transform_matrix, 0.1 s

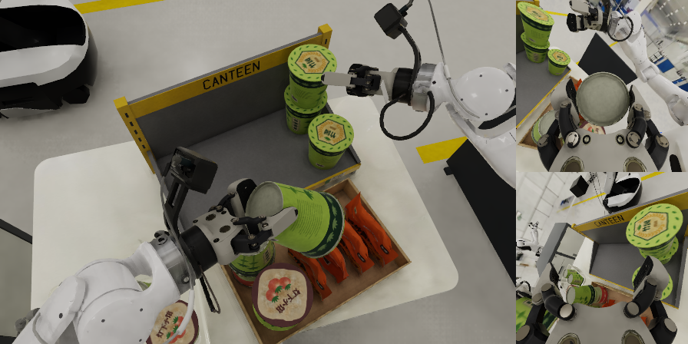R 597 -198 380, 63 71 -31, 40 -64 -65, 125. L 380 -13 418, 34 -93 -15, -73 -36 58, 83. Camera 196 63 897, 44 -13 -89, -28 -96 0
right matrix: 0.663 0.402 0.631 0.597 -0.289 -0.640 0.712 -0.198 0.690 -0.654 -0.308 0.380; gripper: 0.125
left matrix: 0.591 -0.731 0.341 0.380 0.088 -0.362 -0.928 -0.013 0.802 0.578 -0.150 0.418; gripper: 0.083

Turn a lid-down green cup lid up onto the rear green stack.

right matrix: 0.665 0.384 0.640 0.560 -0.436 -0.496 0.751 -0.182 0.606 -0.778 -0.163 0.381; gripper: 0.126
left matrix: 0.644 -0.643 0.414 0.417 0.292 -0.294 -0.910 -0.009 0.707 0.707 -0.002 0.413; gripper: 0.042
